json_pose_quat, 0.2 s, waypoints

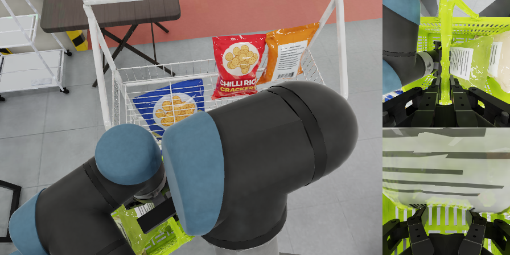R 270 74 775, -18 43 -88, 92 38 0, 58. L 264 64 1076, 0 1 -100, -42 91 1, 11. Camera 152 1 1651, 42 -7 -91, -15 -99 1
{"right": {"position": [0.270, 0.074, 0.775], "rotation": [0.200, -0.540, -0.806, -0.134], "gripper": 0.058}, "left": {"position": [0.264, 0.064, 1.076], "rotation": [0.000, 0.216, -0.976, -0.003], "gripper": 0.011}}

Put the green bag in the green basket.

{"right": {"position": [0.269, 0.076, 0.775], "rotation": [0.201, -0.540, -0.806, -0.134]}, "left": {"position": [0.263, 0.064, 1.076], "rotation": [0.000, 0.215, -0.977, -0.003], "gripper": 0.000}}
